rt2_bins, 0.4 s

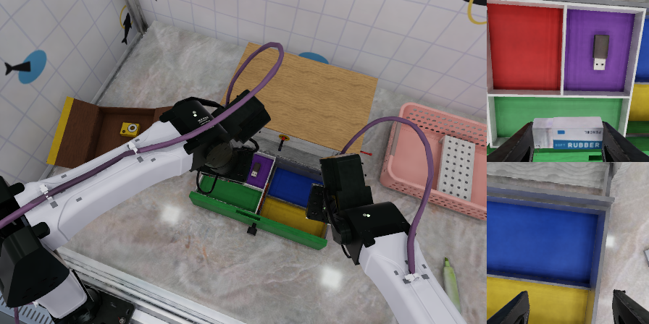R 376 -103 107, 41 7 -91, 15 -99 -1, 52. L 358 109 140, 20 -8 -98, 6 -99 9, 42. Camera 144 0 753, 36 14 -92, 35 -94 0

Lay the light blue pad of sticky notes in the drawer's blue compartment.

0 120 92 121 126 121 138 90 128 92 123 125 130 123 168
